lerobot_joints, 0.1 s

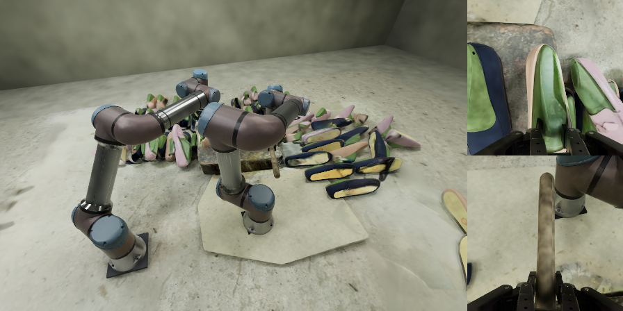R joints 46 -99 113 -81 -102 -26, 277 -464 144, -40 10 -91, 26 97 -1, 29. L joints 42 -53 56 -90 -87 -36, 601 -139 144, 1 7 -100, 19 98 7, 24. Camera -480 -52 890, 70 -19 -69, -26 -97 0
{"right_j1.pos": 46.1, "right_j2.pos": -99.0, "right_j3.pos": 112.5, "right_j4.pos": -81.2, "right_j5.pos": -102.0, "right_j6.pos": -25.6, "right_grip.pos": 33, "left_j1.pos": 41.9, "left_j2.pos": -53.1, "left_j3.pos": 56.1, "left_j4.pos": -89.9, "left_j5.pos": -87.1, "left_j6.pos": -36.1, "left_grip.pos": 28}

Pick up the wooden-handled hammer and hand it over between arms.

{"right_j1.pos": 44.5, "right_j2.pos": -94.6, "right_j3.pos": 105.6, "right_j4.pos": -76.4, "right_j5.pos": -93.4, "right_j6.pos": -7.3, "right_grip.pos": 0, "left_j1.pos": 38.4, "left_j2.pos": -54.7, "left_j3.pos": 61.7, "left_j4.pos": -93.1, "left_j5.pos": -86.6, "left_j6.pos": -40.3, "left_grip.pos": 0}
